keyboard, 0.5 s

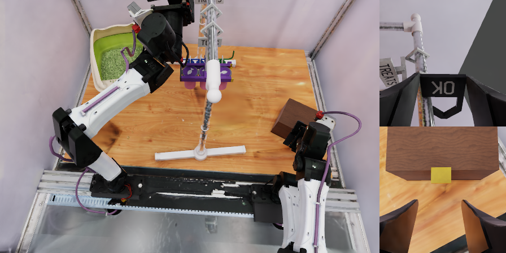R 420 787 349, 42 57 71, 86 1 -51, 60. L -4 366 594, 2 -30 95, -18 -94 -29, 68. Camera 921, 1 89 46, 100 -1 0

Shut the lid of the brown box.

R> x1 L> a1 f29 w9 e1 l12 x16
